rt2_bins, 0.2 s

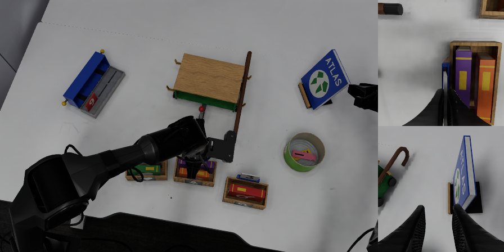R 500 -365 217, 61 48 -63, 41 -87 -26, 23. L 302 -12 105, 18 -9 -98, -98 -4 -17, 2. Camera 30 -37 944, 38 7 -92, 19 -98 0

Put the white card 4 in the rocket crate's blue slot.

0 128 128 128 128 128 128 197 129 127 126 127 128 127 255
